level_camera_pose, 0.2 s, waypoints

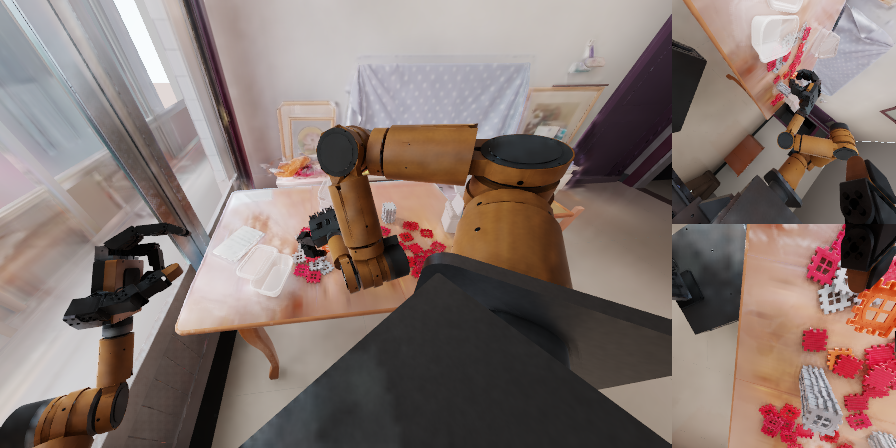R -34 584 537, 11 99 -3, -37 2 -93, 51, tips -94 -73 150, -108 -130 151, -79 -143 151, -38 -90 42, -19 -109 35. L -334 357 302, 97 -2 26, -26 -10 96, 69, tips -94 70 152, -117 143 154, -92 160 151, -37 91 42, -18 109 35. Base. Head -38 42. Camera 686, 0 66 75, 100 0 0
R492646384511599497463502407051t500500500i500500500m500500500r500500500l500500500 L417589326597498526474490596069t500500500i500500500m500500500r500500500l500500500 B500500500 E500500

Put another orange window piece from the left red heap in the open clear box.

R492644384511599497463502407049i500500501r500500501 L417589326597498526474490596068
